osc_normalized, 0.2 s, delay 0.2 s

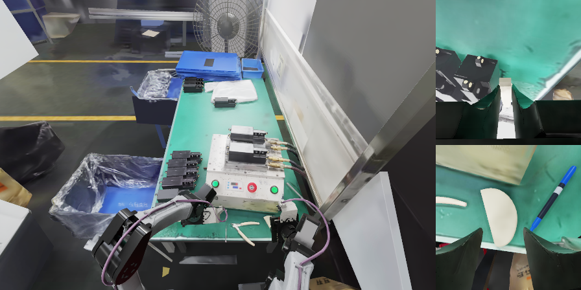R 216 -302 43, 76 6 -65, 8 -100 0, 59. L 284 89 39, 25 14 -96, -97 0 -25, 15. Camera -70 -49 863, 69 -3 -73, -6 -100 -2

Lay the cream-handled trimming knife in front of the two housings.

[-0.001, -0.001, -0.035, 0.002, 0.007, 0.000, -0.37, -0.022, 0.008, -0.076, 0.013, 0.009, 0.001, 1.00]
